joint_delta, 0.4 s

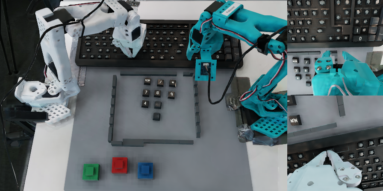R joints -42 13 16 61 129, -147 -92 24, 0 0 -100, -15 -99 0, 0. L joints 48 -3 22 71 46, -124 81 57, -2 1 -100, -3 100 1, 25. Camera 228 -9 582, -42 -5 -91, -8 100 -1

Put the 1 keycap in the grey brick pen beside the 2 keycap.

L621513519467621501
